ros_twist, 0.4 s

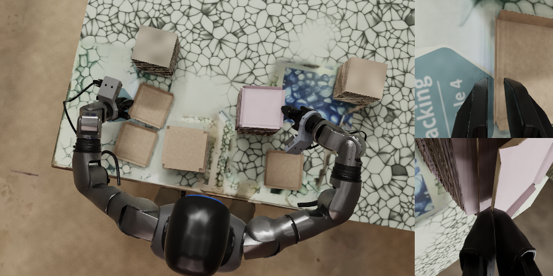R 331 -164 154, 38 57 -72, -6 80 60, 0. L 299 269 31, 46 -37 -81, -18 -93 32, 13. Camera 122 10 1201, 9 1 -100, 17 -99 0

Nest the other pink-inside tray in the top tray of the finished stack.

right_twist: {linear: {x: 0.001, y: 0.003, z: -0.009}, angular: {x: -0.19, y: -0.03, z: 0.02}}
right_gripper: {position: 0.000}
left_twist: {linear: {x: 0.014, y: -0.011, z: -0.027}, angular: {x: 0.00, y: 0.00, z: 0.00}}
left_gripper: {position: 0.014}
